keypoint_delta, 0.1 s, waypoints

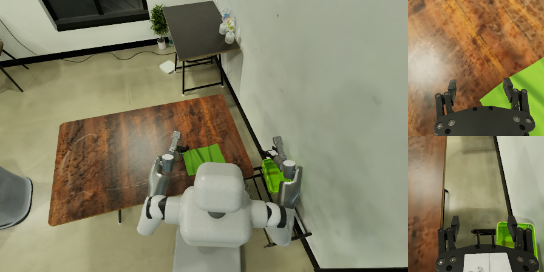R 412 1148 633, -15 58 80, 98 -2 20, 70. L -126 1163 664, 19 59 78, 98 -2 -22, 70. Camera 1259, 1 85 53, 100 -2 0

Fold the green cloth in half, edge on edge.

L502500494458510502534510482
